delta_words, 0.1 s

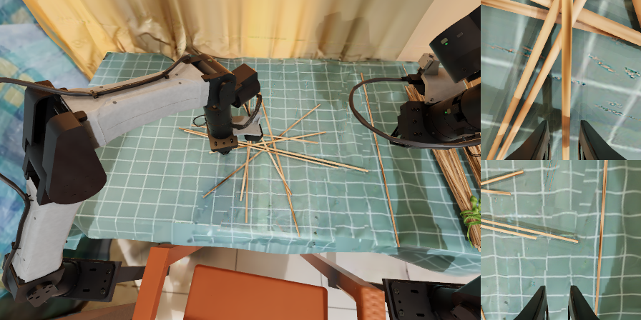R 288 354 211, -1 96 28, 100 2 -5, 17. L -60 520 290, -1 100 -1, 20 -1 -98, 22. Camera 542, -3 90 43, 100 3 0

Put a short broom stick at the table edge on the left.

R left 24 up 34 away 24 tipaway 8 cw 3 tipright 2 open 1 L right 2 down 4 tipaway 0 open 1
